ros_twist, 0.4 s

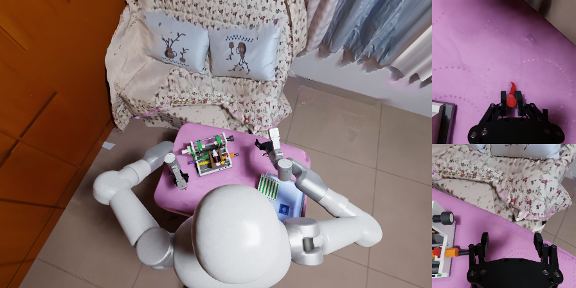R 467 -236 228, 82 10 -57, 13 -99 2, 69. L 305 218 32, -46 -18 -87, -38 92 1, 14. Camera 46 33 1262, 37 -1 -93, -7 -100 -2

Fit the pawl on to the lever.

right_twist: {linear: {x: 0.000, y: 0.000, z: 0.000}, angular: {x: 0.00, y: 0.00, z: 0.00}}
right_gripper: {position: 0.069}
left_twist: {linear: {x: 0.001, y: -0.006, z: 0.069}, angular: {x: -0.02, y: 0.02, z: 0.08}}
left_gripper: {position: 0.000}
